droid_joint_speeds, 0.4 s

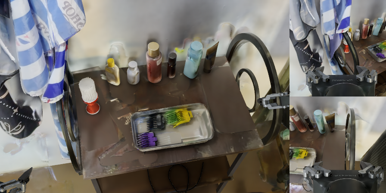R joints -105 -20 75 136 148 -28 57, 429 -226 227, 57 8 -82, 13 -99 -1, 102. L joints 143 -53 -115 -123 -55 36 49, 304 468 234, 77 -27 -57, -34 -94 -1, 91. Camera -10 184 957, 55 -6 -84, -11 -99 0

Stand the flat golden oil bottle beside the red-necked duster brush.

[0.00, 0.00, 0.00, 0.00, 0.00, 0.00, 0.00, 0.00, 0.23, 0.01, -0.11, -0.12, -0.29, -0.02, -0.20, 0.42]
